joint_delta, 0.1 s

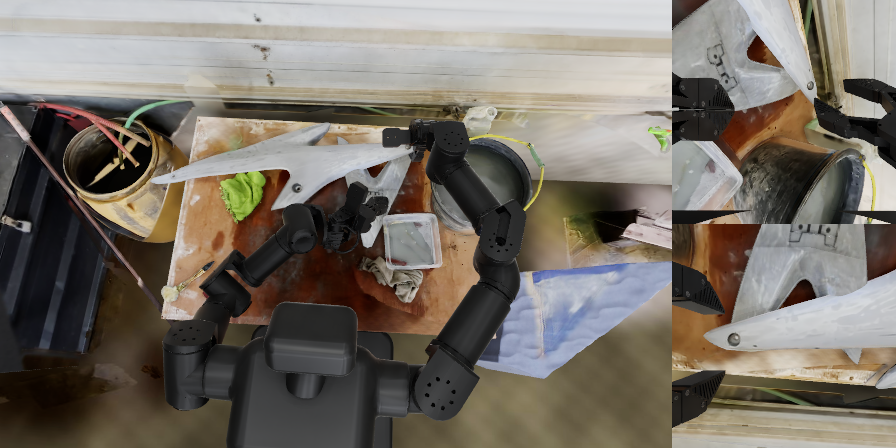R joints -94 -37 103 -65 -13 22 58, 688 -250 142, 35 4 -94, 93 10 35, 66. L joints -35 8 -44 -101 66 56 40, 497 -168 109, 58 -52 -63, -54 -82 19, 0. Camera 61 -46 1273, 29 1 -96, 7 -100 1

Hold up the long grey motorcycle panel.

R547550501601499449479499 L472430479614511436520500
